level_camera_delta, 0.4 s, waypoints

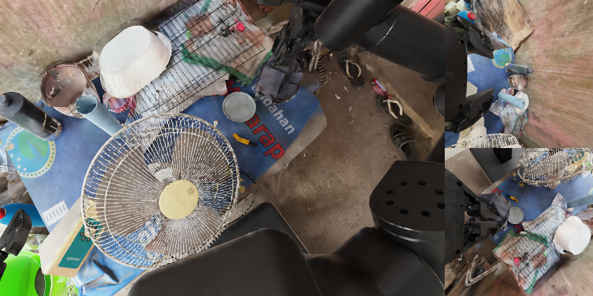R 146 541 415, -25 97 4, 2 -3 100, 10. L -497 583 30, -14 41 90, 97 -12 21, 82. Camera 793, 1 95 30, 100 -1 0

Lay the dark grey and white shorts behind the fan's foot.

R380400480508474508490 L562469429488512485500
